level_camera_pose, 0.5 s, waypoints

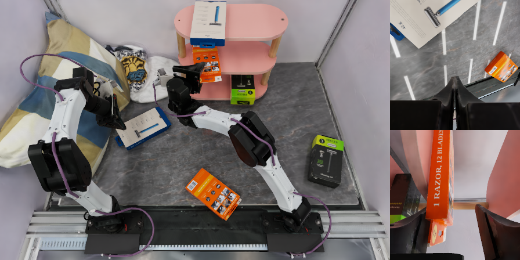R -1 718 685, 28 2 96, 3 -100 2, 61. L -283 771 481, 40 89 23, 91 -42 3, 0. Camera 944, -3 86 51, 100 3 0
R500680421528502596503400502061 L429693370540589523591458503000

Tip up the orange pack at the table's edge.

R499685411528504596501400503070
